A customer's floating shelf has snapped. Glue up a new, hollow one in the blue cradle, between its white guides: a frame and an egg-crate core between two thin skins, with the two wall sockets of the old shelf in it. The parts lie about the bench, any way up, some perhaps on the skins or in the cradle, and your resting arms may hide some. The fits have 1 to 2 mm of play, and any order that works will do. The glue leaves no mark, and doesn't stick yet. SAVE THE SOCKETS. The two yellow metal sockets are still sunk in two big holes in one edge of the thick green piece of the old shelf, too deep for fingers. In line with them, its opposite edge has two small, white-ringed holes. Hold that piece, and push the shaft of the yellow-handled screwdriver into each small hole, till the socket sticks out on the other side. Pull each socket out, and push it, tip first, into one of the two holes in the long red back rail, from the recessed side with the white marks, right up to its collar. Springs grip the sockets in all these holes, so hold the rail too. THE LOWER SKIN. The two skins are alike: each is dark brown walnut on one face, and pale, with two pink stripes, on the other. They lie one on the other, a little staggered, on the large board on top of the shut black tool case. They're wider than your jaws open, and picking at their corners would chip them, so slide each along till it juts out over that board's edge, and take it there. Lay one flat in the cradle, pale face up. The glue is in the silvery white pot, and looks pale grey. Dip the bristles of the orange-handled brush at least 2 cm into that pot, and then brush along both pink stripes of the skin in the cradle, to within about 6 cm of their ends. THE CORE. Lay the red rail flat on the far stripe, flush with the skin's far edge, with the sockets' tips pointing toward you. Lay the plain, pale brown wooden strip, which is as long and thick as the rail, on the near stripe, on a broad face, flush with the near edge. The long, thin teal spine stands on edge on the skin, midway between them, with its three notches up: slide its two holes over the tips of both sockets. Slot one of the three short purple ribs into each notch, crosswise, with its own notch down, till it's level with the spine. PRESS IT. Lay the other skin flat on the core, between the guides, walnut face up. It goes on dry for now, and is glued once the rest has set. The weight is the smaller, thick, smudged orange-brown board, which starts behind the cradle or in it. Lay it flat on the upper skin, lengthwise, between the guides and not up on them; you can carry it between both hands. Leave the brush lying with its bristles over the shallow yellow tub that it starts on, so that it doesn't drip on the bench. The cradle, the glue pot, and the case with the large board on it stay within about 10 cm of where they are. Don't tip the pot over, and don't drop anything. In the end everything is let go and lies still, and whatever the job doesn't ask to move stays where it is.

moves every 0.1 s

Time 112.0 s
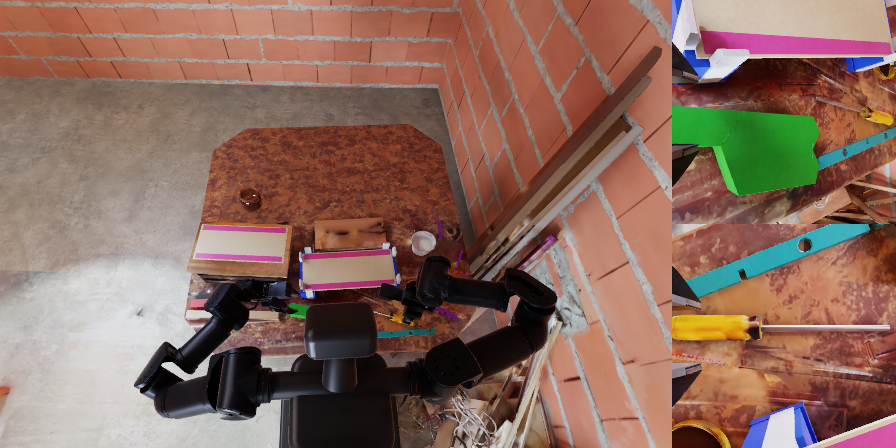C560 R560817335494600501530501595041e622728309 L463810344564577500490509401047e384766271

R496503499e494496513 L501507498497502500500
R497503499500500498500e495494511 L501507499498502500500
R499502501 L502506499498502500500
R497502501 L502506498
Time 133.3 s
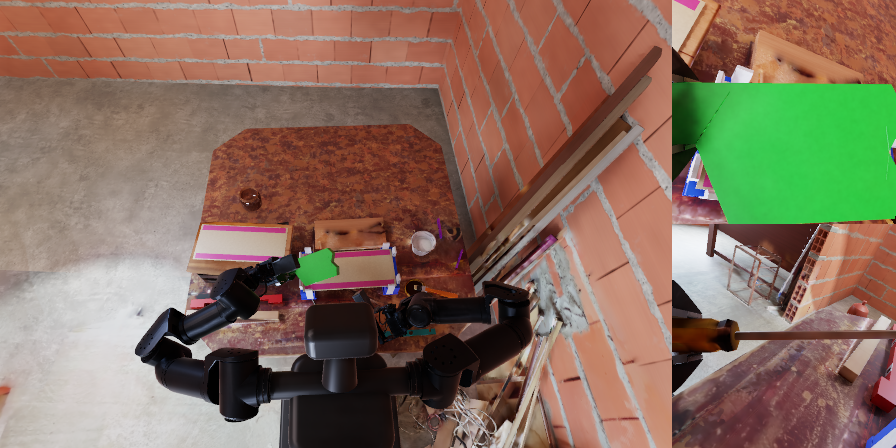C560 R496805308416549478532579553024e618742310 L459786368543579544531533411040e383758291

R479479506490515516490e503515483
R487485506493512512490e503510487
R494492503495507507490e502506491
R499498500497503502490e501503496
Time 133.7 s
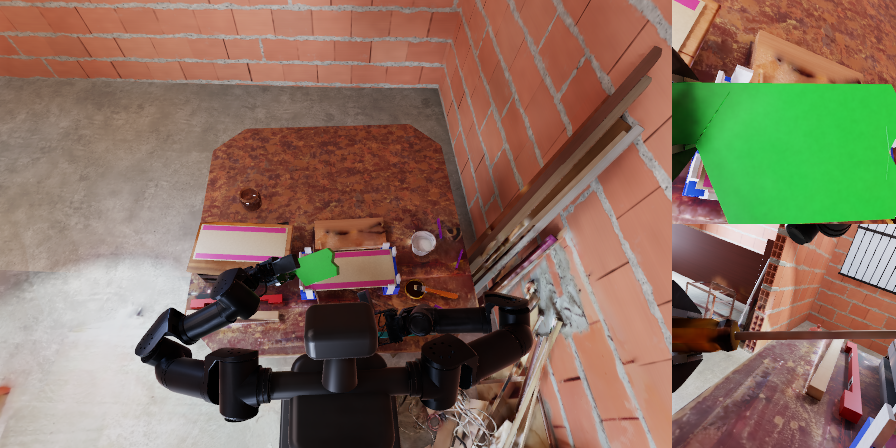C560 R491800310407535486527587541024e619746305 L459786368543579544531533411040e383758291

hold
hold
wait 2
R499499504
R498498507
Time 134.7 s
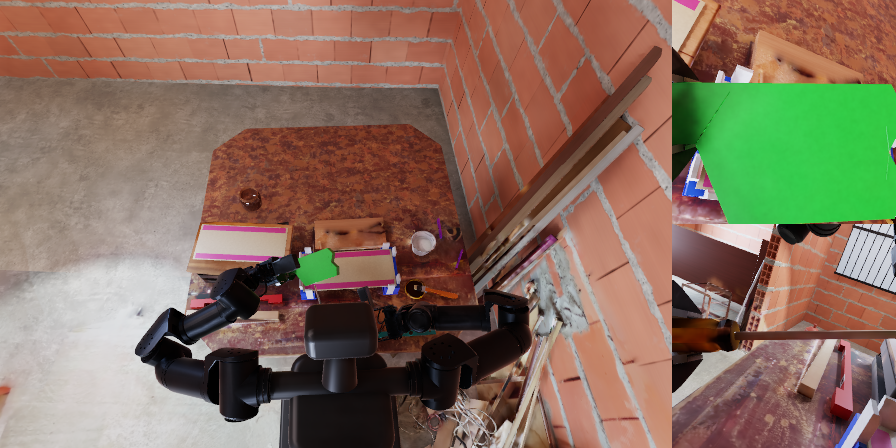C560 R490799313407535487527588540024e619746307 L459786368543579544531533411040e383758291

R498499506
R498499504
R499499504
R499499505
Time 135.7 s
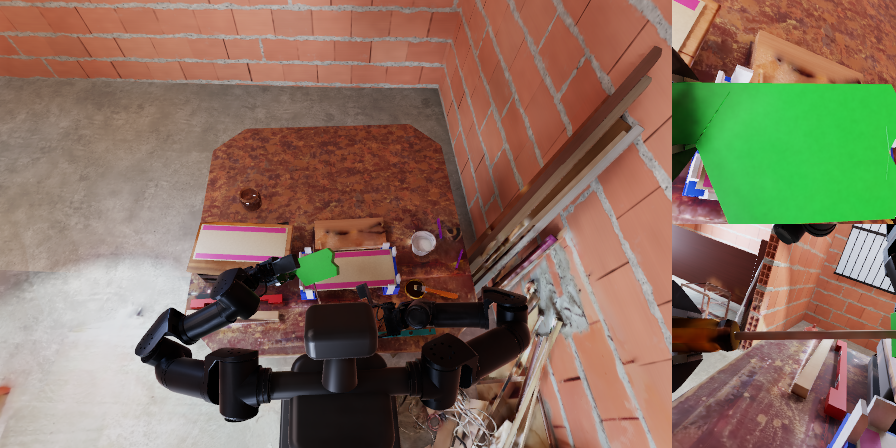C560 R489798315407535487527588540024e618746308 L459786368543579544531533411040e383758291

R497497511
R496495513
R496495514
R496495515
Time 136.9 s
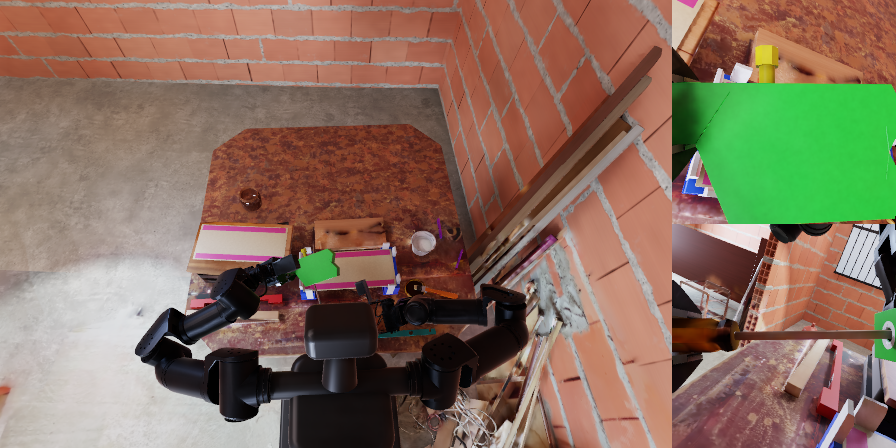C560 R489797318407535487527587541024e617746310 L460786368543579544531533411040e383758291

R507508477 L499499502
R516501485
R523495493
R518496499
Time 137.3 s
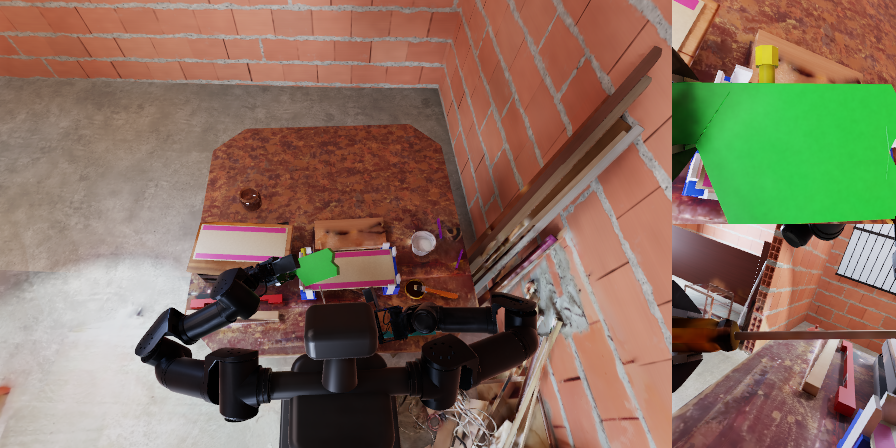C560 R495798312407534487527588540024e622743303 L459786368543579544531533411040e383758291

R515496502
R514494502
R514494504
R511495503
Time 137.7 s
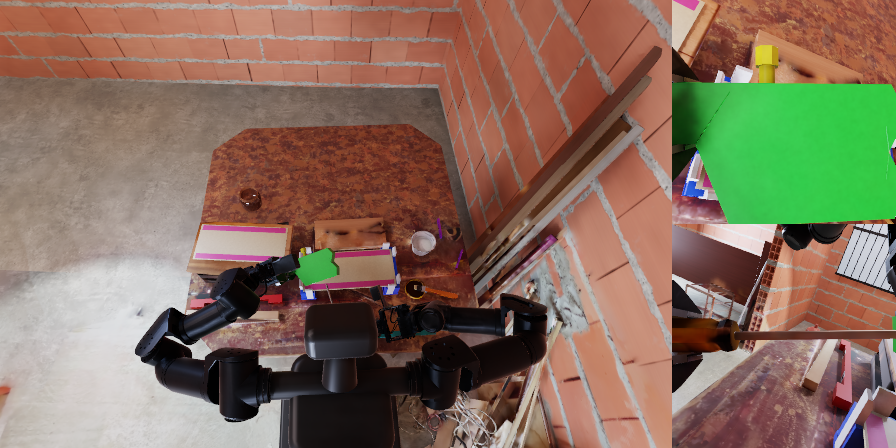C560 R501796313407535487527588540024e625739300 L459786368543579544531533411040e383758291

R508496502
R506496502
R505496502
R505497503
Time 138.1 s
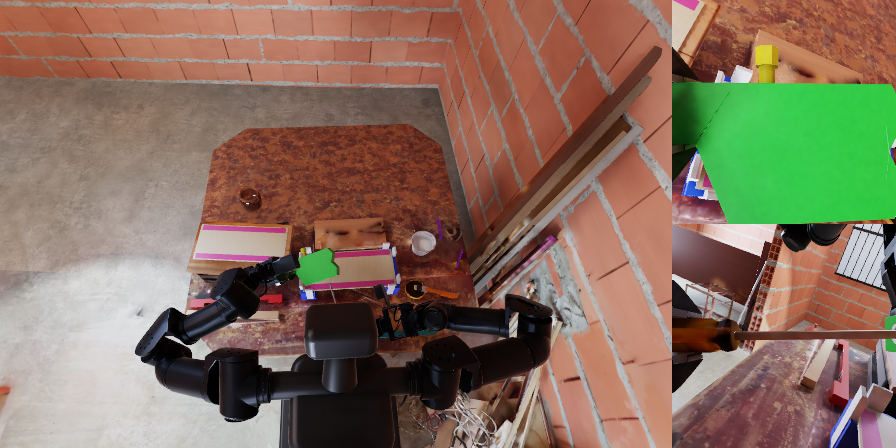C560 R503795314407535487527587540024e626737298 L459786368543579544531533411040e383758291

R505497503
R505497503
R505497503
R503498502
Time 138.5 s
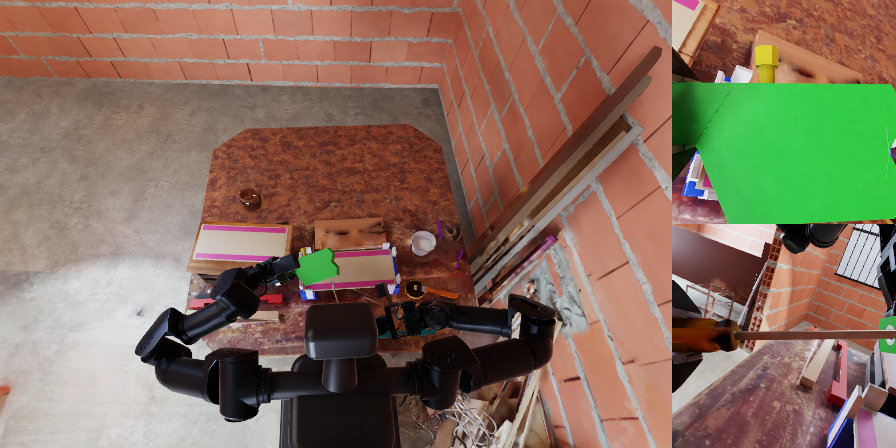C560 R505794314407535487527587540024e626736297 L459786368543579544531533411040e383758291

R501499501
hold
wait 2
R499499503
R498498505
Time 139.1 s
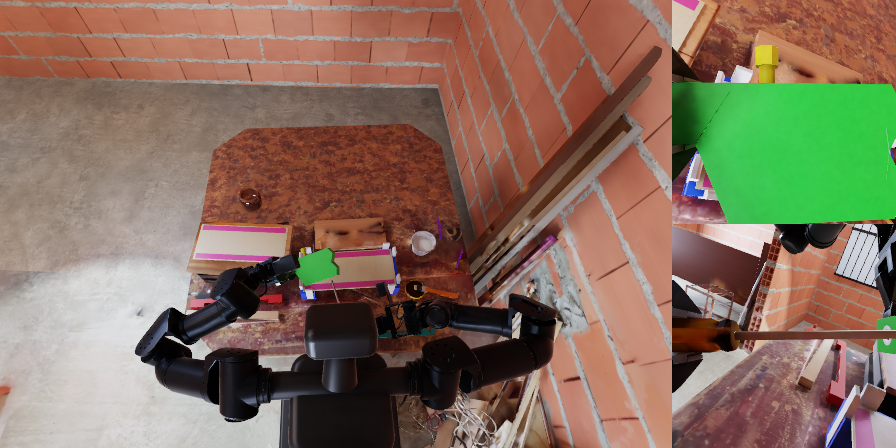C560 R505793315407535487527588540024e626735297 L459786368543579544531533411040e383758291

R498499505
R498499504
R498499505
R499499504
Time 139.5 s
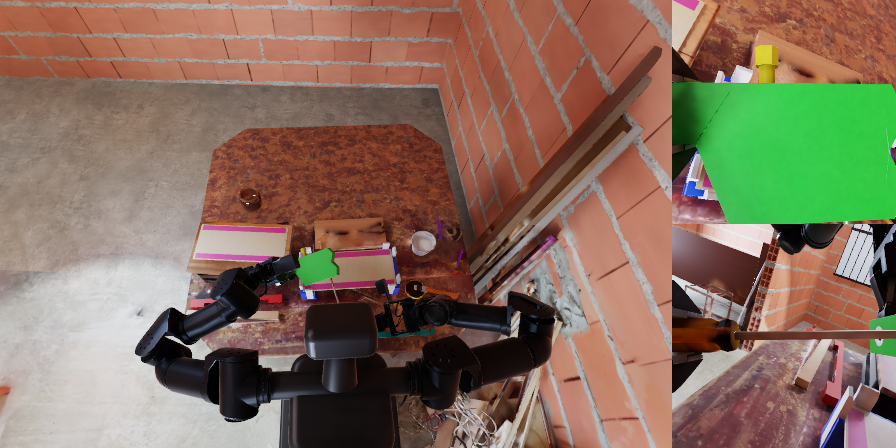C560 R504793317407534487527588540024e626736298 L459786368543579544531533411040e383758291

R499499504
R499499505
R499500504
R499500502
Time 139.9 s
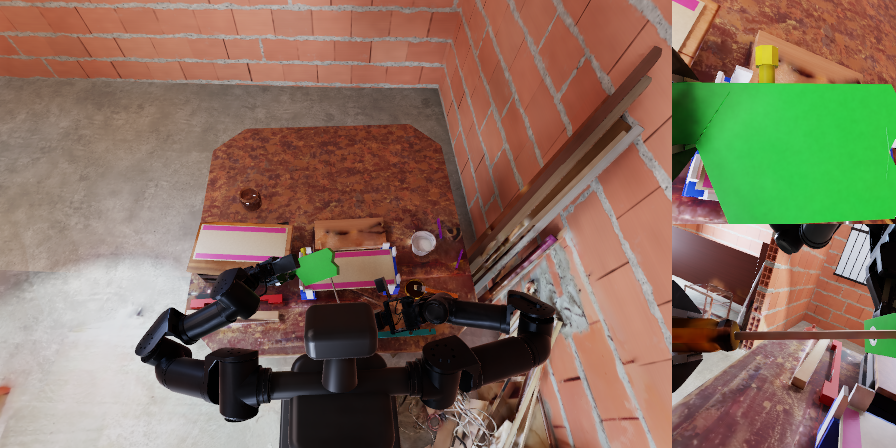C560 R504792318407535487527588540024e626736299 L459786368543579544531533411040e383758291

hold
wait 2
R498499506
R497497510
R496496513
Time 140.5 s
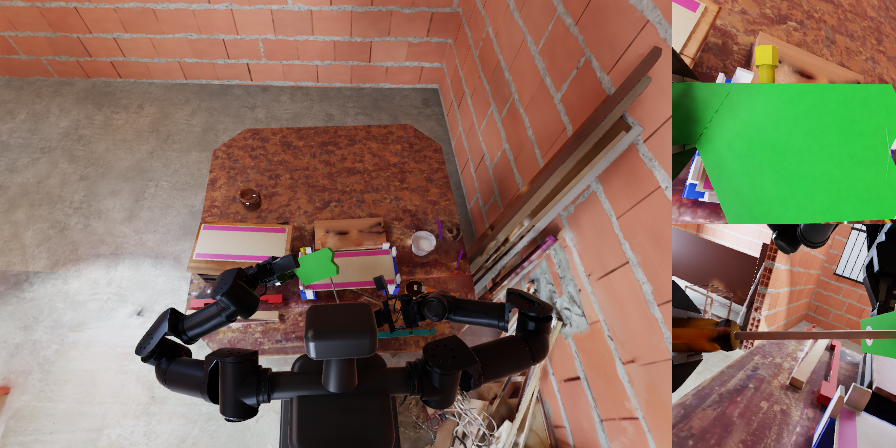C560 R503792320407535487527588540024e625736301 L459786368543579545532534411040e383758291

R496495514
R496495515
R496495515
R496495515
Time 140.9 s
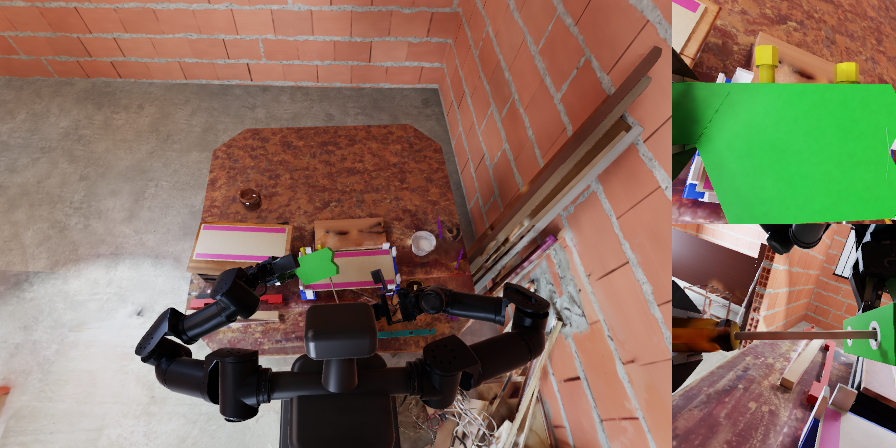C560 R501790324407535486527588540024e623736304 L459786368543579545532533411040e383758291

R496495515
R500500503
R504504490
R507507480
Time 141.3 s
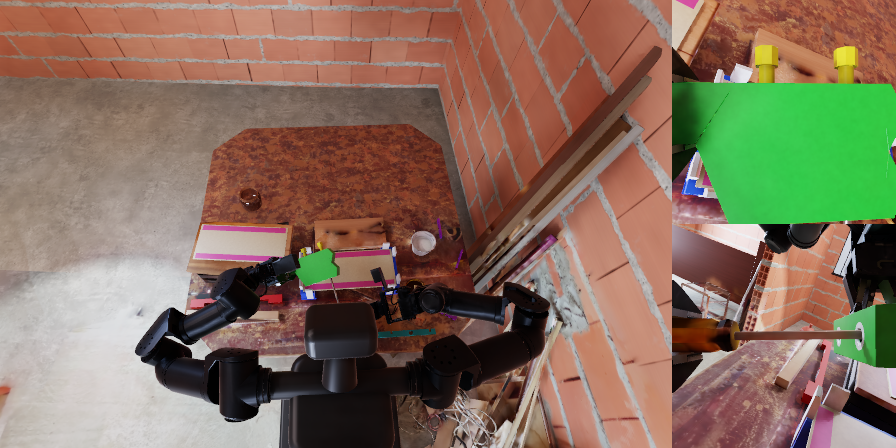C560 R501790324407535487527587541024e624736303 L460786368543579544531533411040e383758291

R508509475
R507509476
R506508479
R504505485
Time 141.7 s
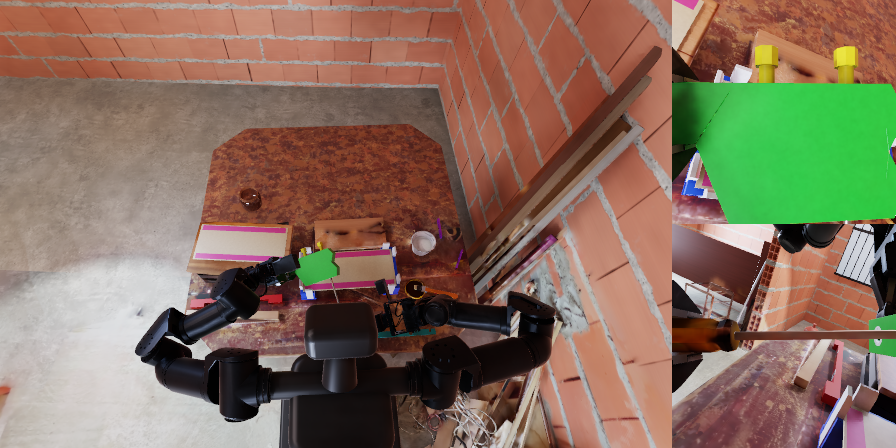C560 R504793317407535487527587541024e626736298 L460786368543579544531533411040e383758291

R503504488
R503504489
R503504489
R503503491
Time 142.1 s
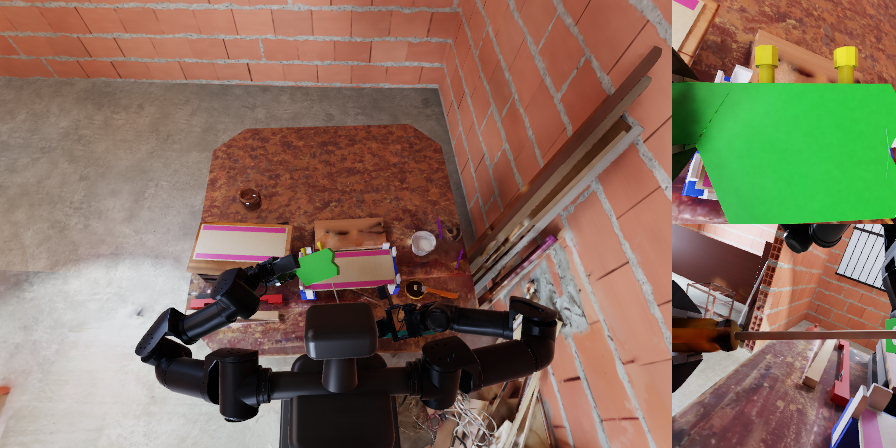C560 R505795313407535487527587541024e627735296 L460786368543579544531533411040e383758291

R502502493
R502502494
R502502494
R502502493
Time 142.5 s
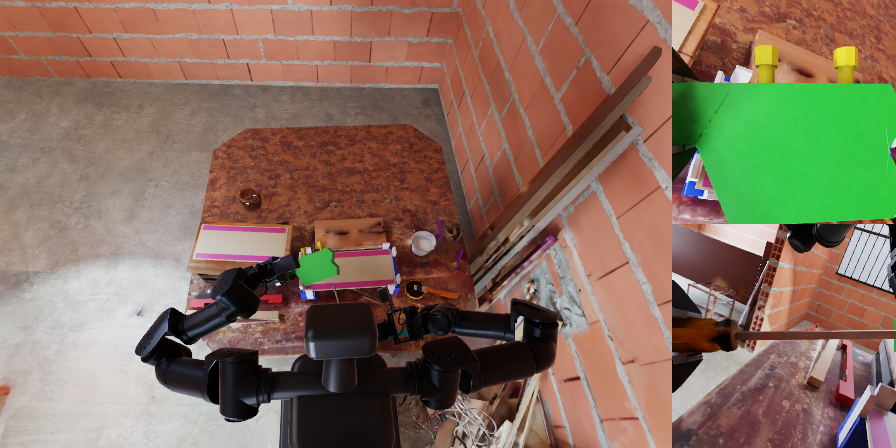C560 R506795311407535487527587541024e628735294 L459786368543579544531533411040e383758291

R501502494
R501501496
R500501498
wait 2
R504502501501498497490
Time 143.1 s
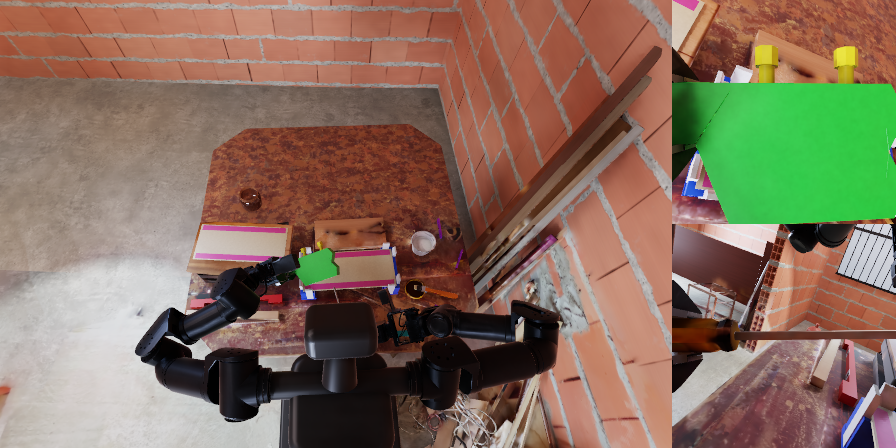C560 R506796310407535487527587540024e628735294 L459786368543579544531533411040e383758291

R507504503503496495490
R511505509506495492490
R515507512507493489490
R518506515508492488490
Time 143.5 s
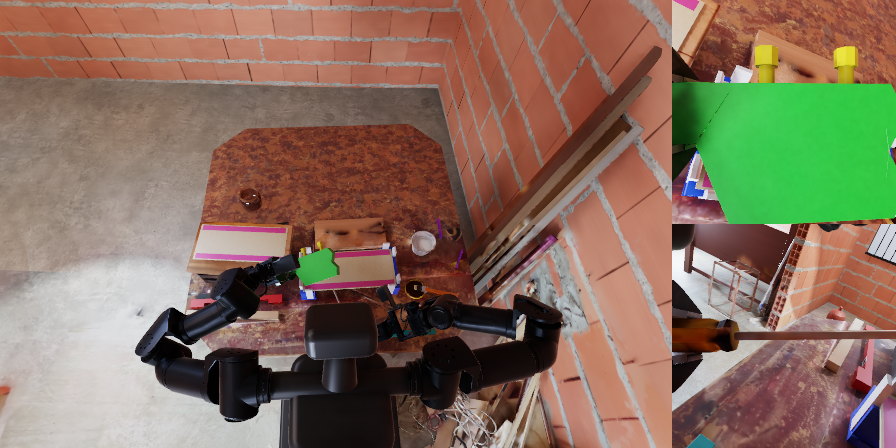C560 R511799310413546482533581548024e628733295 L459786368543579544531533411040e383758291

R518506517509491488490
R518506517509491488490
R518506517509491487490
R519506517509491487490
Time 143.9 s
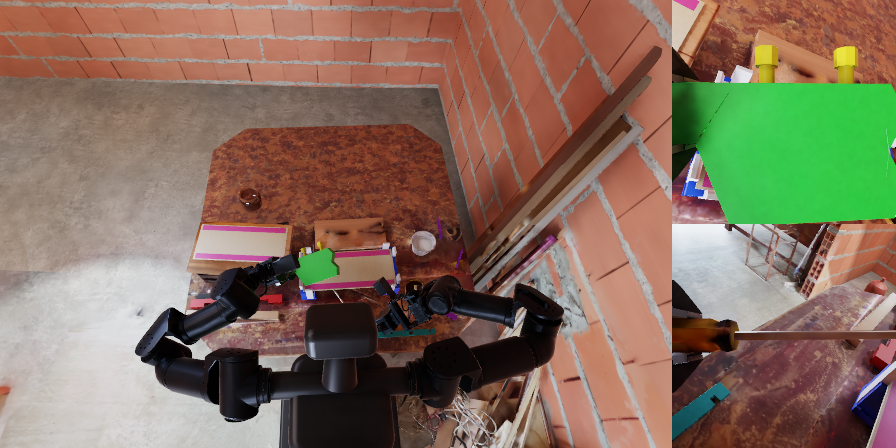C560 R520802316428565477540566563024e626731300 L459786368543579544531533411040e383758291

R518506517509490487490
R518507517509490487490
R518507516509491488490
R519507516509491488490
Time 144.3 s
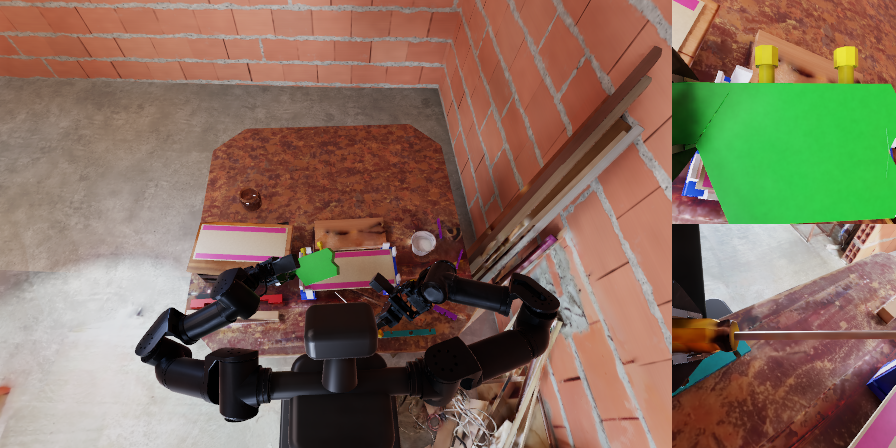C560 R528806322445580477541550576024e624730307 L459786368543579544531533411040e383758291

R519507515508491487490
R518507516508491487490
R518508516508490487490
R518509515508490487490
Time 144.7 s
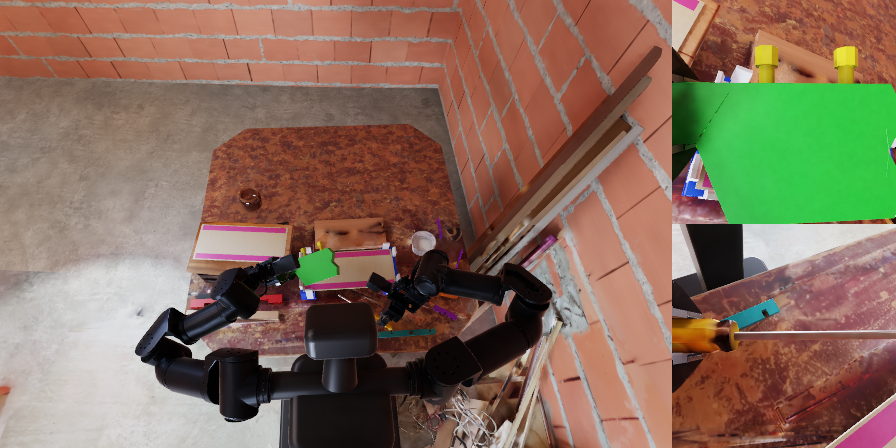C560 R536810328464591481537533587024e620729313 L459786368543579544531533411040e383758291

R518510514508490487490
R518511514508491487490
R518512514508491487490
R518514513508490488490
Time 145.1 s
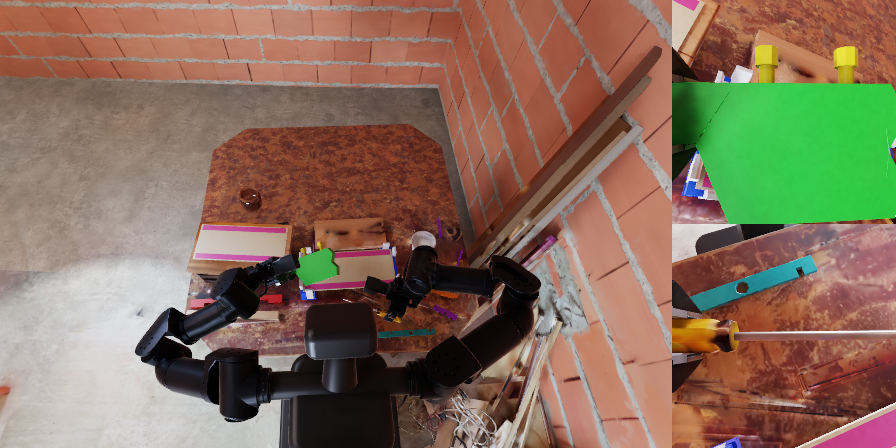C560 R543814333482598488531517594024e616729319 L459786368543579544531533411040e383758291

R518515512507490488490
R516516508506491488490e486495518
R514518509506492489490e485494519
R509520507503495493490
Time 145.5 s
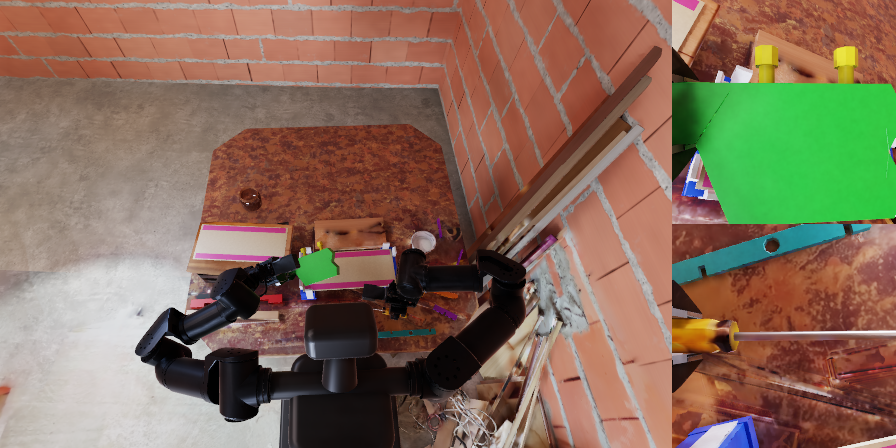C560 R550822338500600498519502598024e611728325 L459786368543579544531533411040e383758291

R503522503
R500520499
R501515497
R500508498e498497503
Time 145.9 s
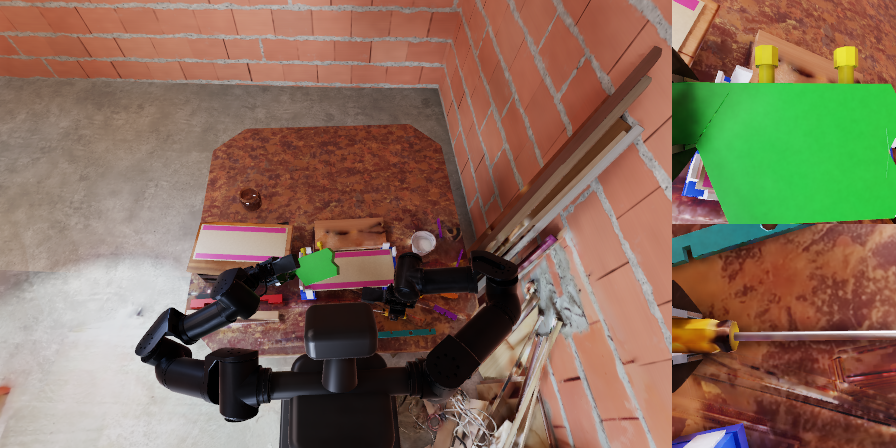C560 R550829338501600498518502598024e609731326 L459786368543579544531533411040e383758291

R500503499e499495502
R501500502501501500514
R501500502501501500512
R501500501500500500510
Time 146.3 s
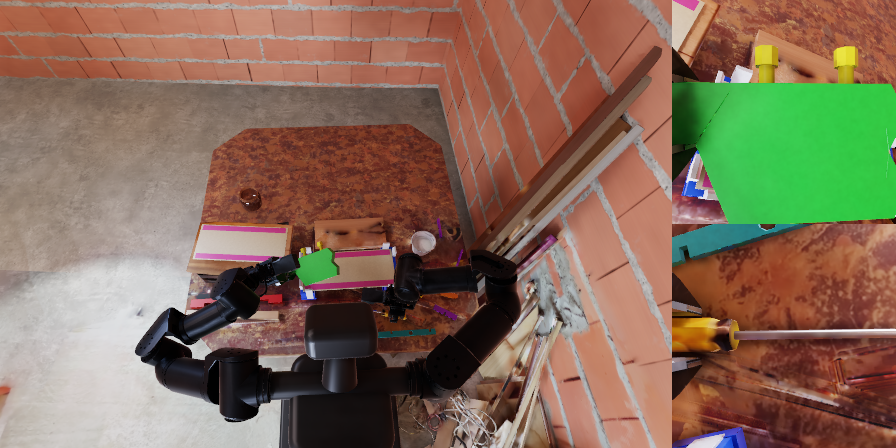C560 R550829338500600498518501598034e608730327 L459786368543579544531533411040e383758291

hold
hold
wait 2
R500490500
R500480500
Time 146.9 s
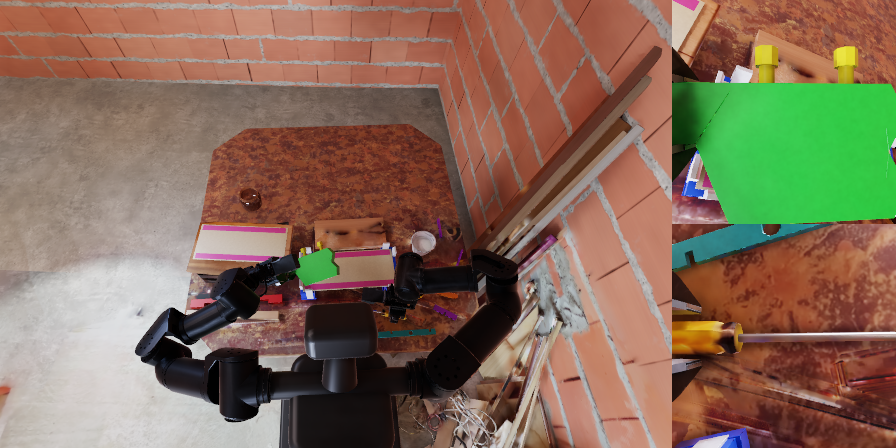C560 R551827338501600498519502598035e609728327 L459786368543579544531533411040e383758291

R499469503
R500462504e504472500
R499459505e503467499
R501459506
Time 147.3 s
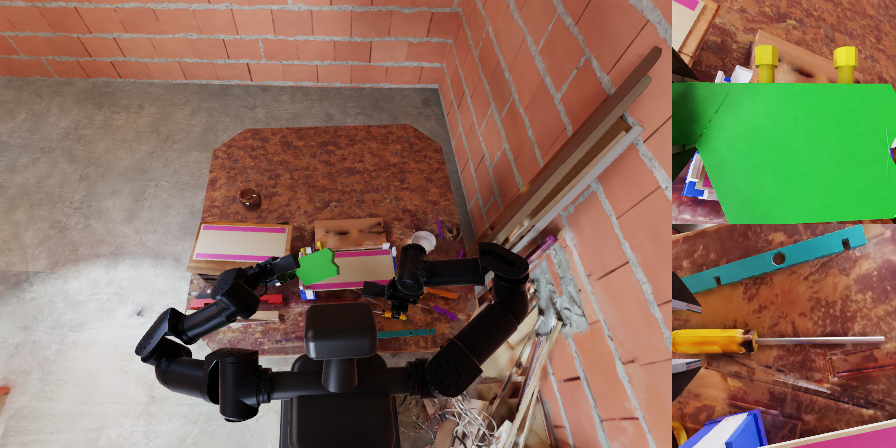C560 R550813338501600497519503598035e610720326 L459786368543579544531533411040e383758291

R501475505
R500491504
hold
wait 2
L501500499501503502490
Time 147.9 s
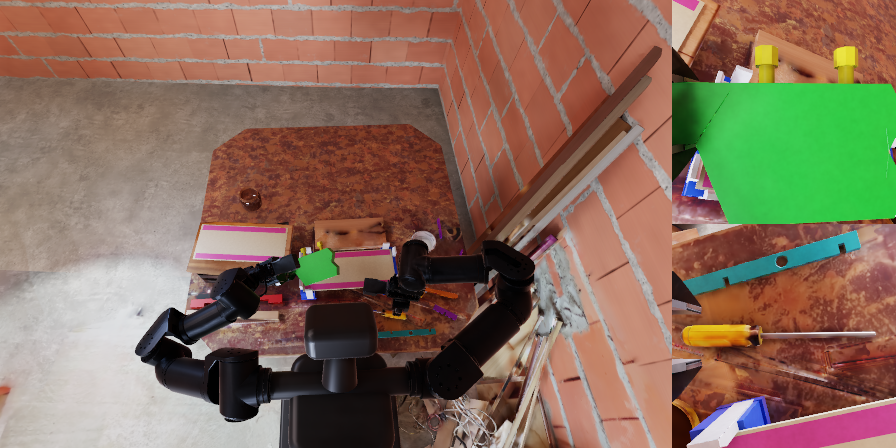C560 R551809339500600499518501598035e611716326 L459786368543579544531533411040e383757292

L502500499503505504490
L503499498504508508490
L504498497505510510490
L506497498507512511490
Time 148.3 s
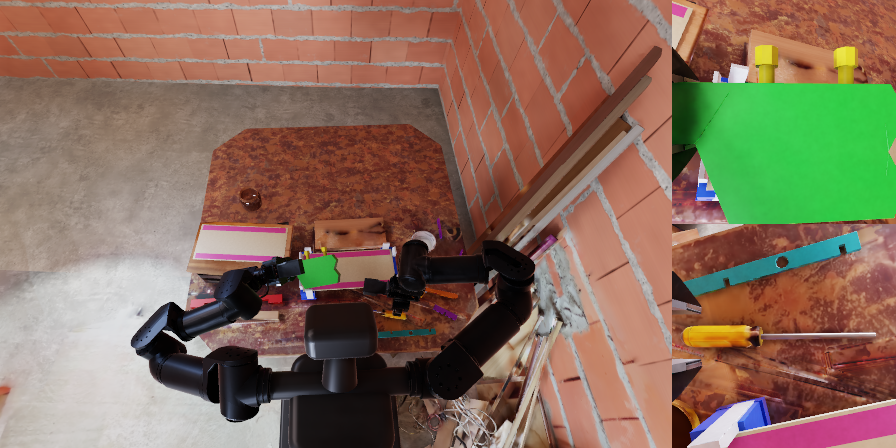C560 R551809339500600498518502598035e611716326 L460786368538581545516542411040e381752294

L506498497507513512490
L506498496506513512490
L505498497507513512490
L505498497507513512490
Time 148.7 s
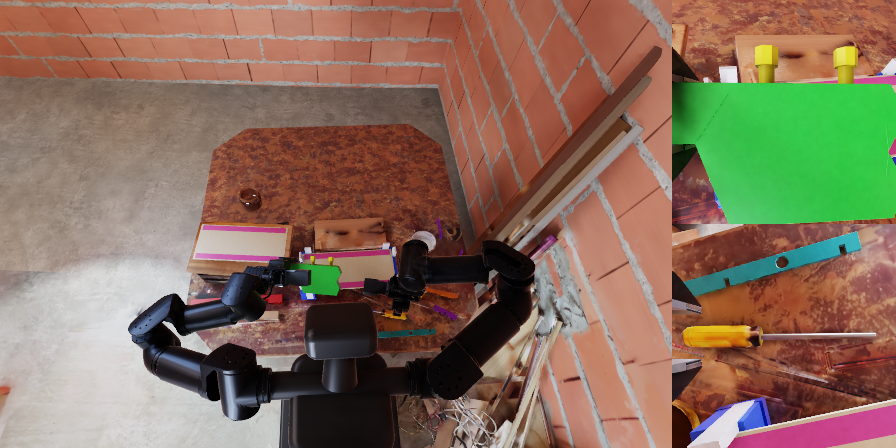C560 R551809339500600498518502598035e611716326 L463785367532583546492551414040e379745299

L505499496506513512490
L505499497506513512490
L505499497506512512490
L505499497507512512490
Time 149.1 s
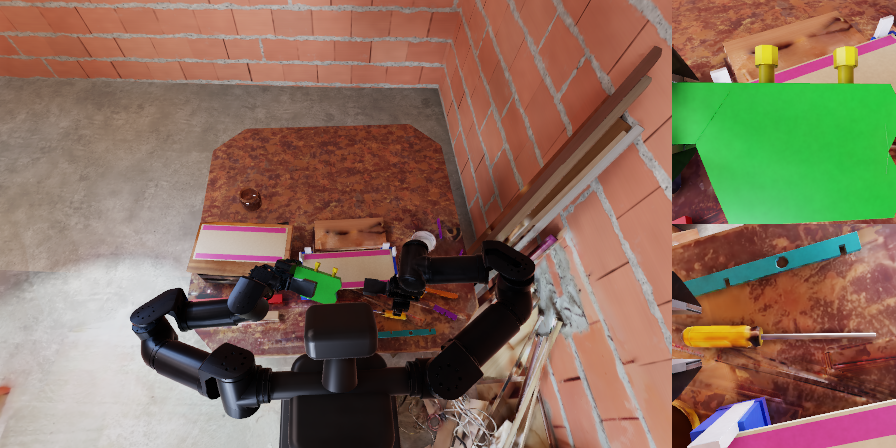C560 R551809339500600498518502598035e611716326 L464784366526584548467554423040e380741302

L506499497507513512490
L505500497506512512490
L505499498506512512490
L506499497506512512490
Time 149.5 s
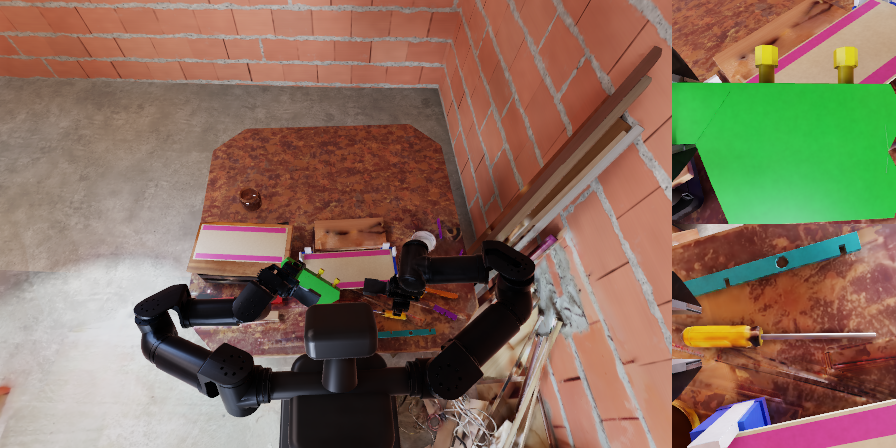C560 R551809339500600498518502598035e611716326 L467784365519584552444553436040e381739305

L506499498506512512490
L506499498506512512490
L505498498507512512490
L505499497506512512490
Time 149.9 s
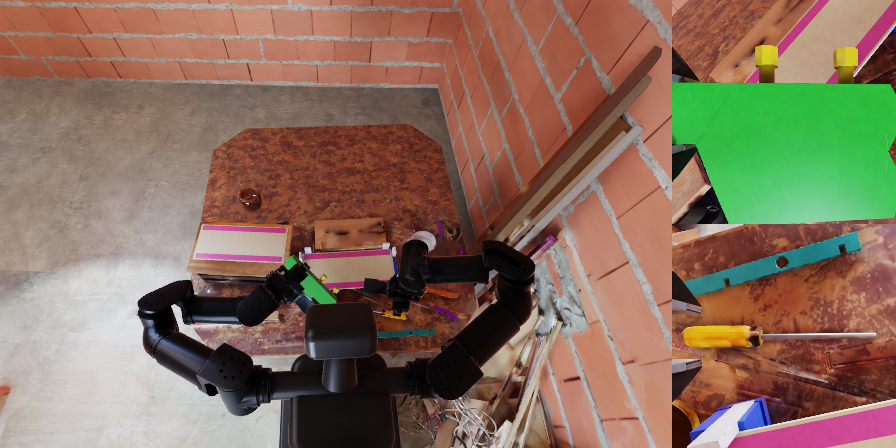C560 R551809339500600498518502598035e611716326 L469783364514582556425546452040e382737308

L505499497506512512490
L506498498507512511490
L505499498506512511490
L505499498506512512490
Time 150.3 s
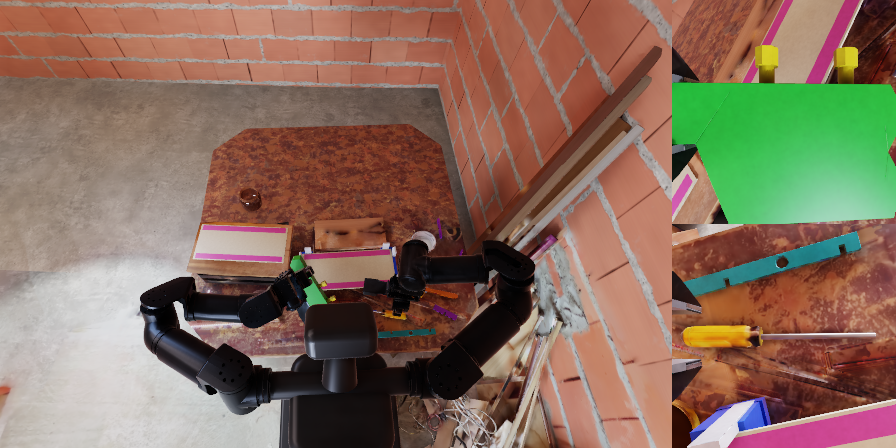C560 R551809339500600498518502598035e611716326 L471783363510579561411534470040e383735311

L505498499507512512490
L505498498506512512490
L505498498506512512490
L505498499507512511490
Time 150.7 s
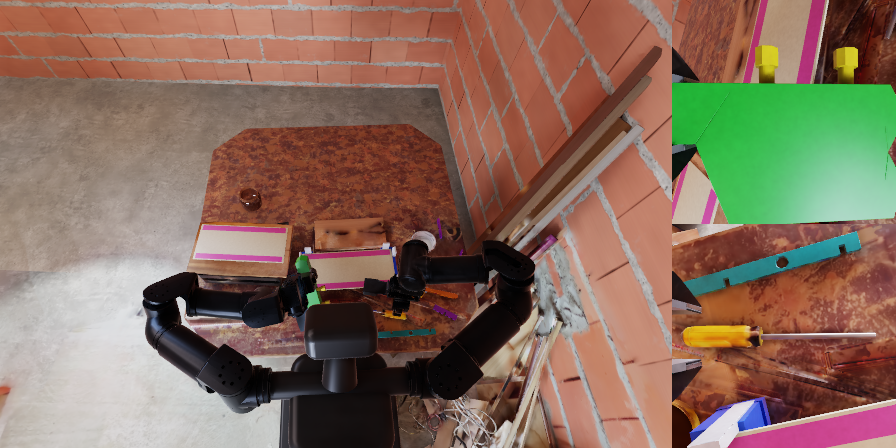C560 R551809339500600498518502598035e611716326 L473782362508575566402520490040e385733313

L505498498507512512490
L505498498506512512490
L506498498507512512490
L504498499507511511490
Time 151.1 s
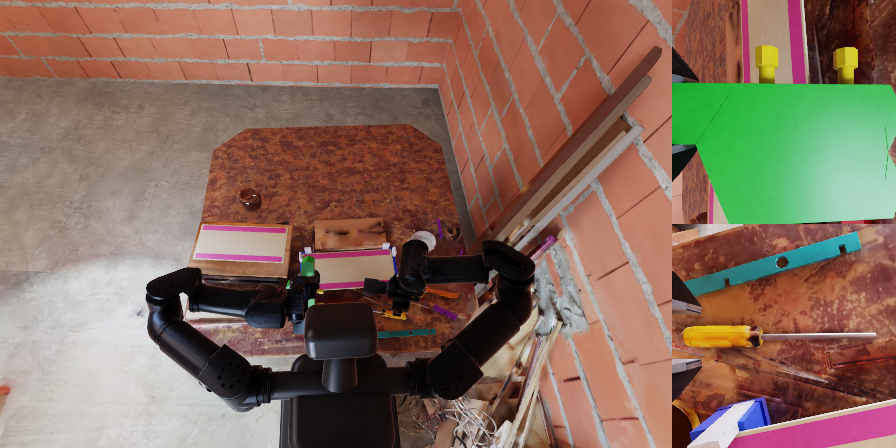C560 R551809339500600498518502598035e611716326 L476781361508570571400502509040e386731316

L504499498505511510490
L503498500504507507490
L503498500504506507490
L503499499504507508490
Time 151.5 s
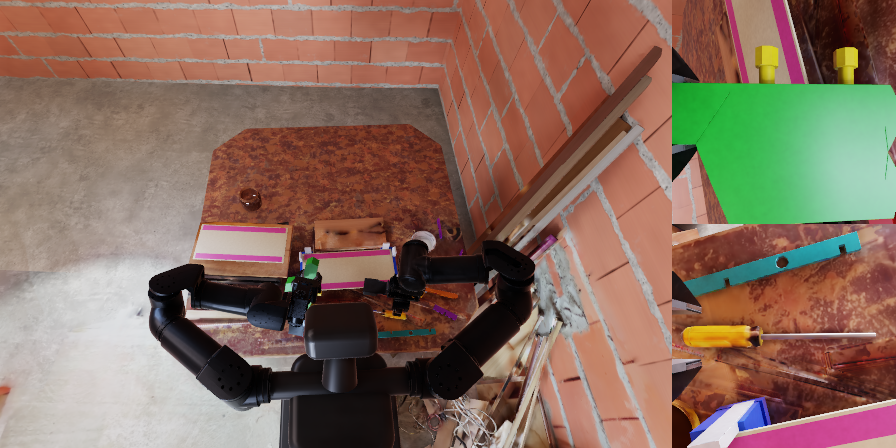C560 R551809339500600498518502598035e611716326 L477781361508567574403489521040e388729319

L503498499505508508490
L503498499505508508490
L503499499504507508490
L503499499504507507490
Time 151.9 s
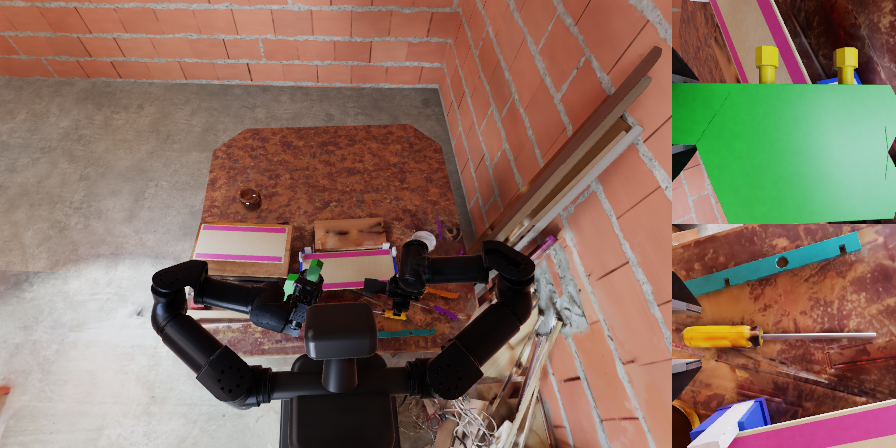C560 R551809339500600498518502598035e611716326 L479781360510563577408477531040e390727321

L501499500503505505490
L501499500503505505490
L503498499504507507490
L503498499505508508490
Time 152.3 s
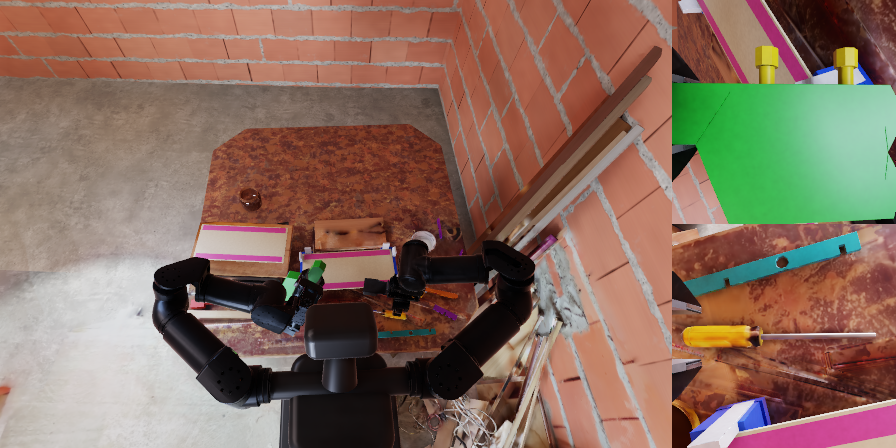C560 R551809339500600498518502598035e611716326 L480780360511561579413467538040e391725322

L502498500503504505490
L502499499503505505490
L503499499505507507490
L501499499504506506490
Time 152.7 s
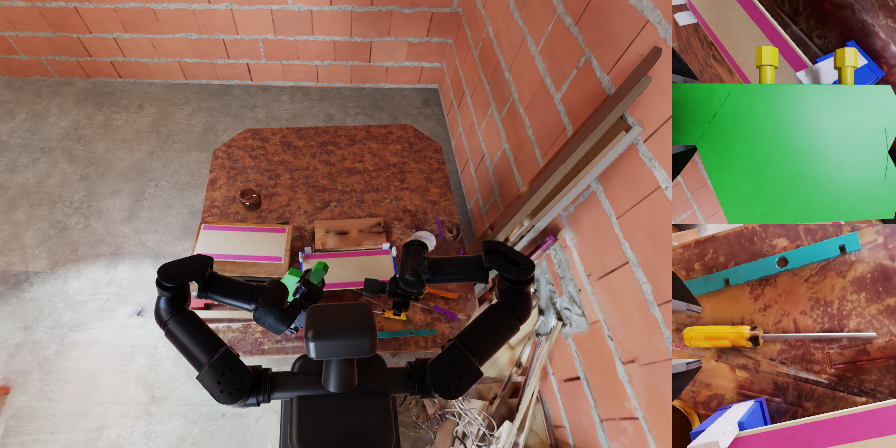C560 R551809339500600498518502598035e611716326 L481780359513558581420458543040e393724324

L501499499501503503490
L500499500
L500500501
hold
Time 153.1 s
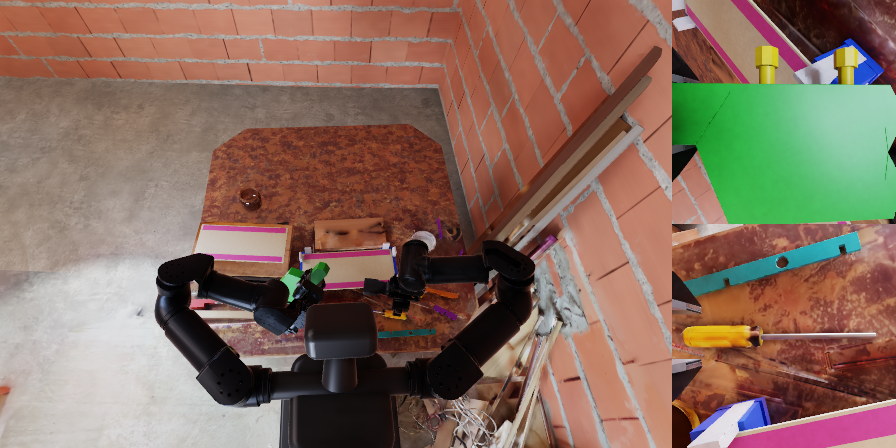C560 R551809339500600498518502598035e611717326 L481780359514558581422457544040e393723325

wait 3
R491501500499501503500e499503501
R468503500497503511500e498510502
R440504500495506521500e496521504
R419500502493508529500e495530504
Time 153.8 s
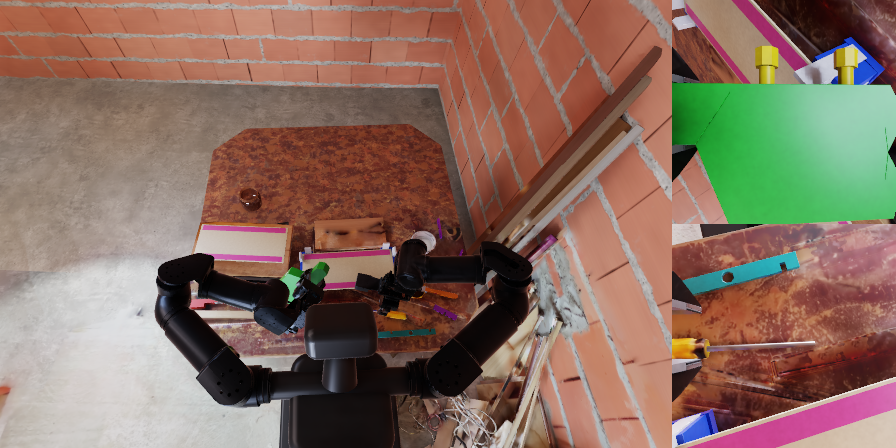C560 R538809339484599495522508597035e610720326 L481780359514558581422456544040e393723325

R408490504491509534500e494536502
R408480510492510536500e494540499
R418471516492511536500e494540496
R436469519493511532500e495536493
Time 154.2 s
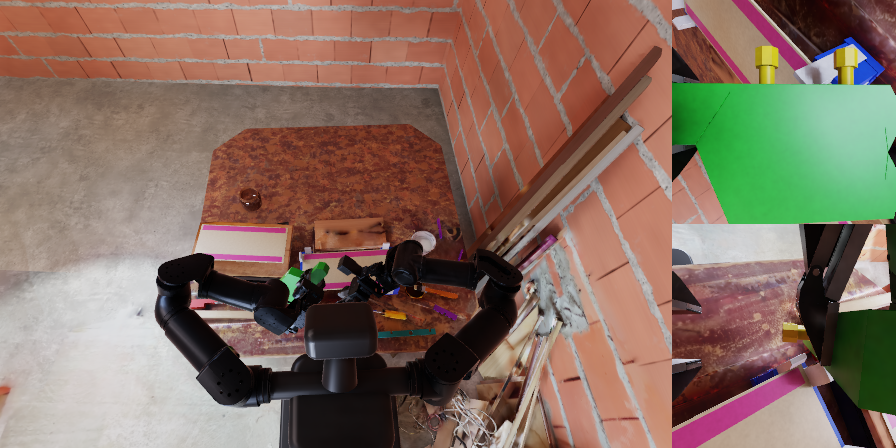C560 R497797343432573490524535590035e608735326 L481780359514558581422456544040e393723325

R457473519495510525500e496528493
R476484512496506515500e497518495
R491495505498502505500e498509498
R497500501
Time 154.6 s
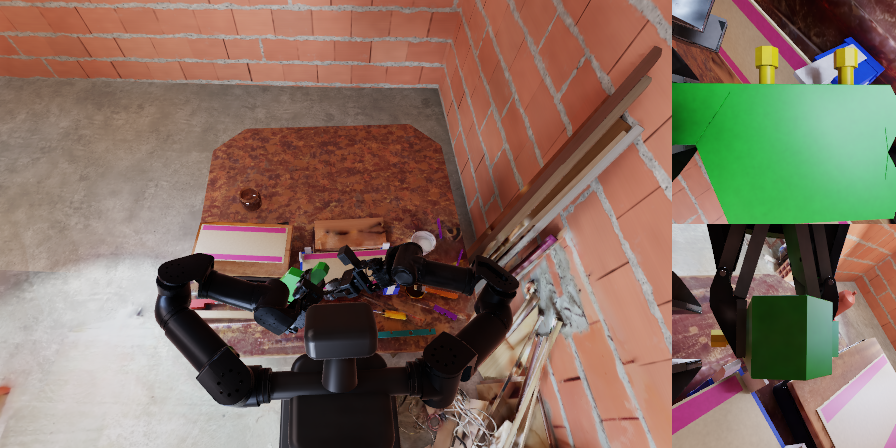C560 R488791347420559492523544587035e607742324 L481780359514558581422456544040e393723325

hold
hold
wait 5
R495503500
R490506500
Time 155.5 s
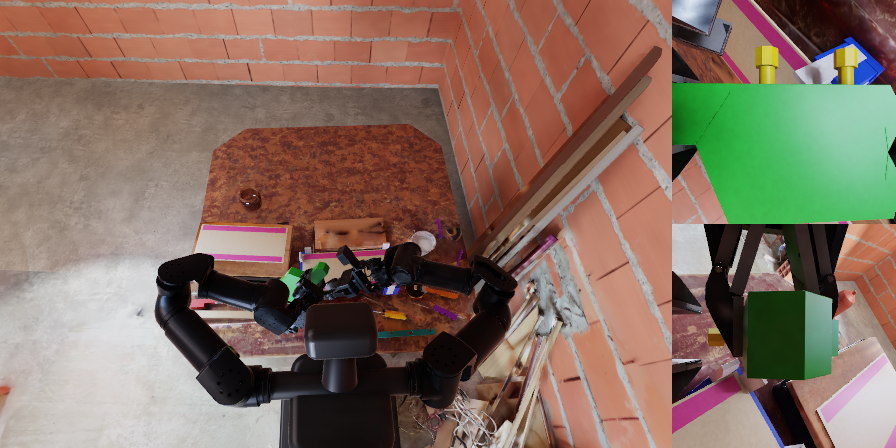C560 R487792348420559492523543587035e606743324 L481780359514558581422456544040e393723325

R487508499500500501500
R487508499
R489508499
R490507499
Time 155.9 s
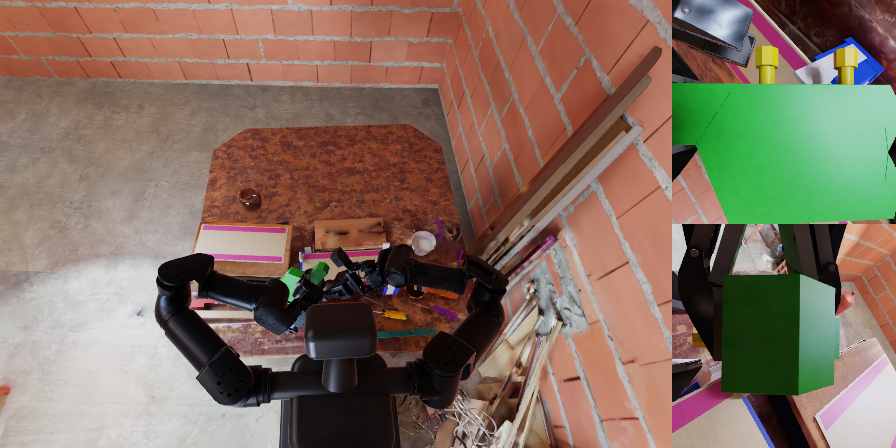C560 R483795347419559492523544587035e603746326 L481780359514558581422456544040e393723325

R491507499
R491507498
R495504499499500501464
R498502499499500501464
